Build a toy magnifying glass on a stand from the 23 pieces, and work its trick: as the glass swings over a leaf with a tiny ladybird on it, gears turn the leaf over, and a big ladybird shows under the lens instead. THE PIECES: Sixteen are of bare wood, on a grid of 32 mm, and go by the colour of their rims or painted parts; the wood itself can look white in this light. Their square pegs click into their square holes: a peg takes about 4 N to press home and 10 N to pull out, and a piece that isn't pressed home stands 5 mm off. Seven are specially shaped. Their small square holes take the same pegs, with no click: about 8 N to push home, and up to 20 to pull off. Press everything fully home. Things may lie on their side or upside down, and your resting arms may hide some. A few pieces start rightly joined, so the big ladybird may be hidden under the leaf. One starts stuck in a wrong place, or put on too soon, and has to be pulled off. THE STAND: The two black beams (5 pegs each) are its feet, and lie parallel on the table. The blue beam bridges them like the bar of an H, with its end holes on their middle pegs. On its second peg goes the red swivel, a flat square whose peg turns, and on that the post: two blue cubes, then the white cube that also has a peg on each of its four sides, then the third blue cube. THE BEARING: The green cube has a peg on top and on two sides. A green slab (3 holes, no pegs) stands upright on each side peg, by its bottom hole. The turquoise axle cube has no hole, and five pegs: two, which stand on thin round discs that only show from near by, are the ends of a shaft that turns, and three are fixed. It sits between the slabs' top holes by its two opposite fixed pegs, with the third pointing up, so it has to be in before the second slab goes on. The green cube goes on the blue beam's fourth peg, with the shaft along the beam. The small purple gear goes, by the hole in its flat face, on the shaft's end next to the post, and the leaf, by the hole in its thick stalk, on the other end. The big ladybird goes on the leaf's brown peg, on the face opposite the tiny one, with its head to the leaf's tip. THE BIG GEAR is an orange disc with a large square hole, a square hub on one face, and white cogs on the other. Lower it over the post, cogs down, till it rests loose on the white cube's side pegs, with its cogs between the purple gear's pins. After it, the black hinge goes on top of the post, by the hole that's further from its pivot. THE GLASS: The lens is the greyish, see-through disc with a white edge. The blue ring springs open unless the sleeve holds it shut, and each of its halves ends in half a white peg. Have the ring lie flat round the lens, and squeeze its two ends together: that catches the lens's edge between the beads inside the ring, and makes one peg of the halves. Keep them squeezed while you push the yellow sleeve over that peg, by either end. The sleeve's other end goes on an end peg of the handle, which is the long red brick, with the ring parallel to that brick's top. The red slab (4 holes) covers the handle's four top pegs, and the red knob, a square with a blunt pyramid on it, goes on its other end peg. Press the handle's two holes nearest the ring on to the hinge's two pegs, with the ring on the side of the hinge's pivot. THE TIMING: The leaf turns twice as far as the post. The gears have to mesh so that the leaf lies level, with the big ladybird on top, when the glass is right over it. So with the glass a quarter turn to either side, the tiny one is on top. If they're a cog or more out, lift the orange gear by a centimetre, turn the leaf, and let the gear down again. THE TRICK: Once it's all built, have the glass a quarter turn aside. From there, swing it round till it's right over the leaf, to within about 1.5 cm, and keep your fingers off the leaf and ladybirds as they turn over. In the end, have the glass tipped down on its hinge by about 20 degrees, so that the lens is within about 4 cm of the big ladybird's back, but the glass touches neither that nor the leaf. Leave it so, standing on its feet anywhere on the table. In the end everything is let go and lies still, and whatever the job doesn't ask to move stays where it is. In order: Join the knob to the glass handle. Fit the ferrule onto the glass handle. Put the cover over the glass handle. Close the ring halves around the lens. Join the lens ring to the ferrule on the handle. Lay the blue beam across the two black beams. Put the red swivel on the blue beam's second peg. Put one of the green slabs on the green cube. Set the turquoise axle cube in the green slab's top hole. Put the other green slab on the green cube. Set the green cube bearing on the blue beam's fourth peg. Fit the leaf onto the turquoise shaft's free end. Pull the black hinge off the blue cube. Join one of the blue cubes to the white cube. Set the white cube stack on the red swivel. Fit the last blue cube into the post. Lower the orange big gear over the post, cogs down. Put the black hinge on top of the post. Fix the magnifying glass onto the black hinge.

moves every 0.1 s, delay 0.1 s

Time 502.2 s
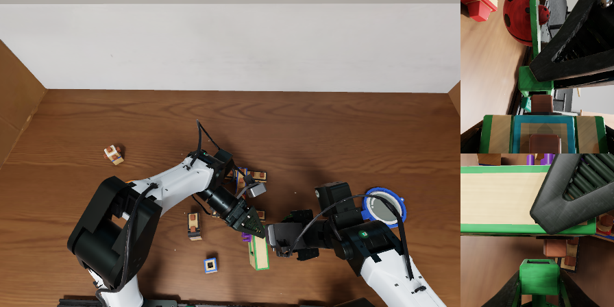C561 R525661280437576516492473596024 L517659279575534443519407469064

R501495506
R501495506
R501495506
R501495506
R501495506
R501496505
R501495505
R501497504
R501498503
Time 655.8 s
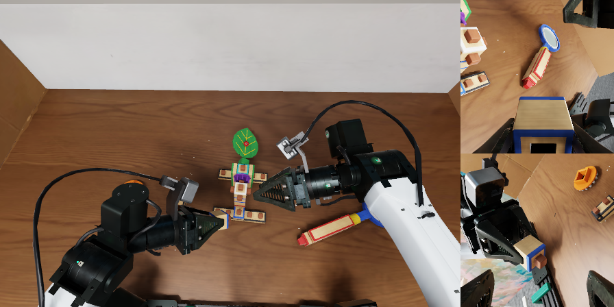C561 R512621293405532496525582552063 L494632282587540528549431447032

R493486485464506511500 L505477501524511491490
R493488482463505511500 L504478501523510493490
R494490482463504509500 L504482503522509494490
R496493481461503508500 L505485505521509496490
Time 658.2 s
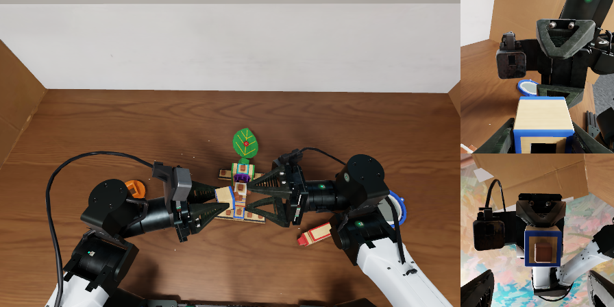C561 R507614288400501498502595468063 L498615287597507524525469408031

R500506500
R500506500
R500506500
R500504500
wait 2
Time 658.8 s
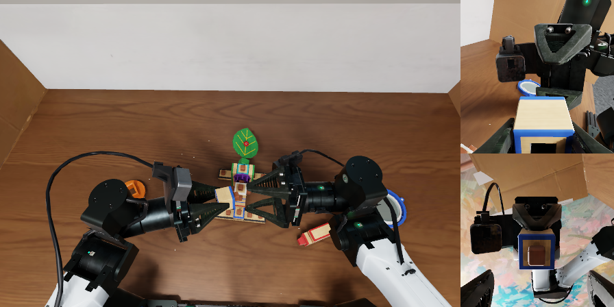C561 R507616288400501499501594467063 L498615287597507524525469408031

hold
hold
R492498500
R484496503
R479496504501501501495
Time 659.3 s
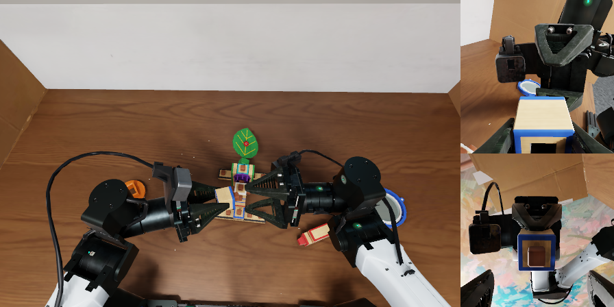C561 R506616287400501498502595468063 L498615287597507524525469408031

R480496507
R485495508
R487495508
R488494508
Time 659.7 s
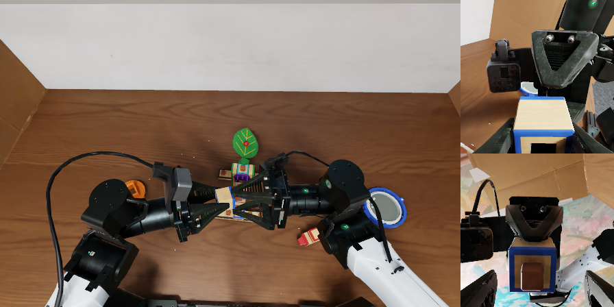C561 R500617287400501498502595469059 L498615287597507524525469408031

R489493507
R492492507
R492492506
R492492504
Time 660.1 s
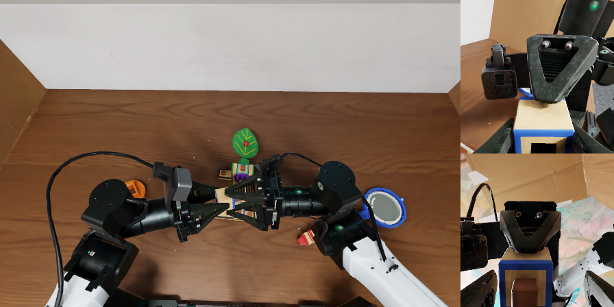C561 R497618287400502499502595468059 L498615287597507524525469408031

R491494503
R494494504
R496494505
R498495506
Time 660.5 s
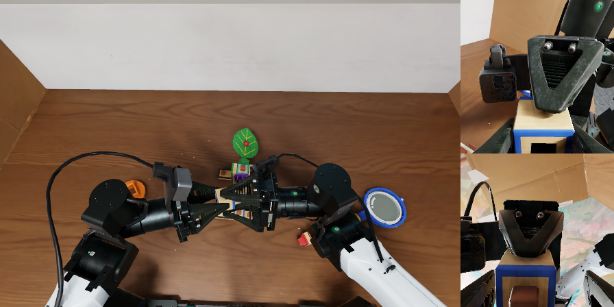C561 R495617286400502499502595469059 L498615287597507524525468408031

R498495505
R498495504
R498495504
R498495504
R498495504
R498495504
R498495504
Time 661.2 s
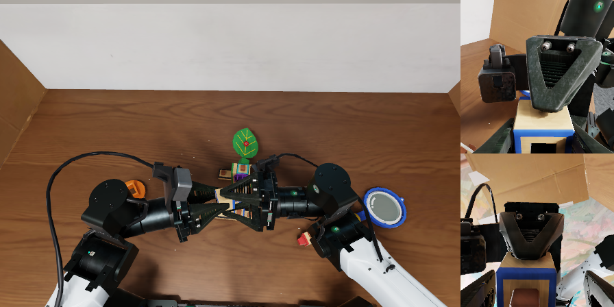C561 R495617286400502500502595469059 L498615287597507524525468408031

R499494503
R499494502
R499494502
R499494502
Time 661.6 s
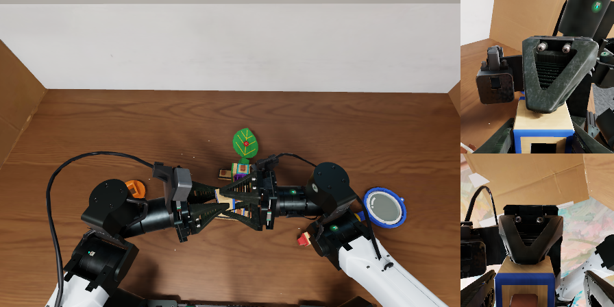C561 R495618287400502500502594467059 L498615287597507524525468408031

R500497501501500500508
R500501500500500500508
hold
hold
R509498499
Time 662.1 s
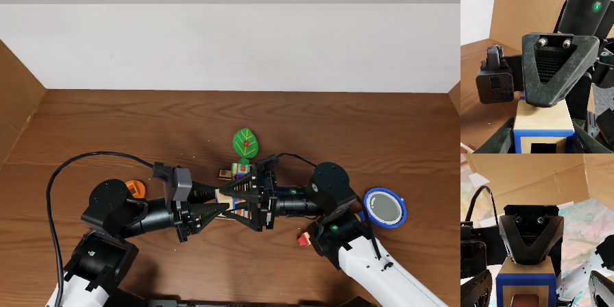C561 R495618287400502500501594467066 L498615287597507524525468408031

R516496499501501500500
R516496497
R517496496
R517500495
R517503495
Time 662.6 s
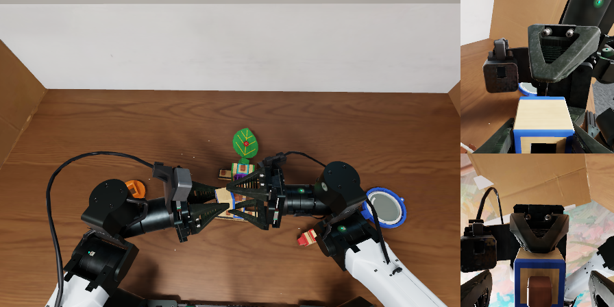C561 R498616288400501502500595468066 L498615287597507524525468408031

R515503493
R513504493
R510505493
R510507494
